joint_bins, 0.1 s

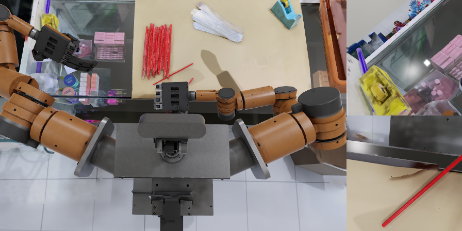R joints 127 -87 12 89 -25 -14 -137, 177 29 21, 7 -5 -100, -58 -81 0, 24, tips -95 -80 143, -88 -102 142, -62 -117 141, -37 -90 43, -19 -109 35. L joints -91 -31 -116 64 -122 -125 -36, 439 511 90, 57 1 -82, 2 -100 0, 151, tips -94 46 167, -183 207 115, -160 232 111, -37 90 43, -19 109 34. Camera -146 -6 1270, 22 1 -98, 1 -100 0

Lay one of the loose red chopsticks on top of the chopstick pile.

124 126 130 124 125 132 126 39 128 128 128 128 128 128 128 128 128 128 128 128 128 128 128 128 128 128 128 128 128 128 255 128 128 128 128 128 128 128 128 128 128 128 128 128 128 128
